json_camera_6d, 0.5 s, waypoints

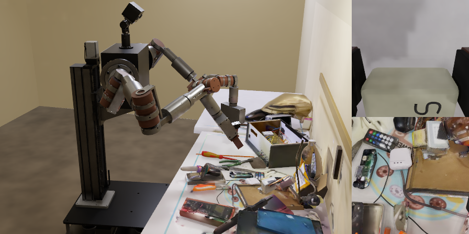R 247 99 1588, 56 74 38, 18 33 -92, 72. L 304 75 2108, 0 94 34, 59 27 -76, 51. Base. Camera 869, 0 -94 -34
{"right": {"position": [0.247, 0.099, 1.588], "rotation": [0.809, -0.585, -0.053, 0.181, 0.334, -0.925], "gripper": 0.072}, "left": {"position": [0.304, 0.075, 2.108], "rotation": [0.806, -0.199, 0.558, 0.592, 0.272, -0.758], "gripper": 0.051}, "base": [0.000, 0.000, 0.000]}

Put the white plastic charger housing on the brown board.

{"right": {"position": [0.247, 0.099, 1.588], "rotation": [0.809, -0.585, -0.052, 0.182, 0.333, -0.925], "gripper": 0.072}, "left": {"position": [0.282, 0.035, 2.105], "rotation": [0.580, -0.283, 0.764, 0.814, 0.198, -0.545], "gripper": 0.011}, "base": [0.000, 0.000, 0.000]}
